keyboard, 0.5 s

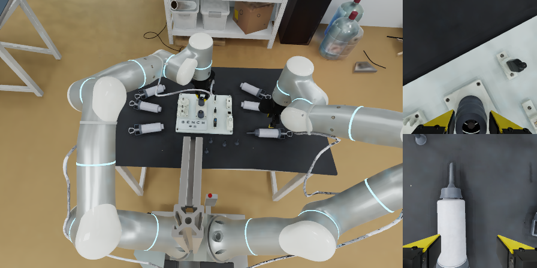R 369 942 614, -1 100 -1, 7 1 100, 57. L 28 968 774, 0 100 1, 85 0 -53, 36. Camera 1034, 2 87 49, 100 -3 0

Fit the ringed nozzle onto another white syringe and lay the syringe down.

R> a25 r10 w68 e3 L> d1 r1 w1 x16
